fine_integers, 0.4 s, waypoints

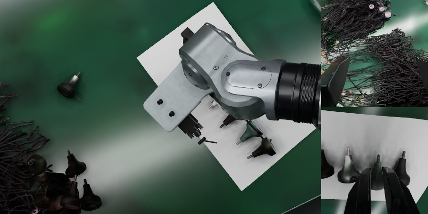R 260 -156 26, 3 -8 -100, 91 42 -1, 12. L 221 288 191, 77 -29 -57, -34 -94 2, 82. Camera 150 -43 717, 13 -6 -99, -30 -95 2
26023,-15629,2602,16543,25875,-817,1181,22063,28781,19119,25985,-4380,13541,8180

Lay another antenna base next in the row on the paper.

25899,-15518,2364,16494,25922,-798,2680,22065,28810,19141,25999,-4382,13555,8180
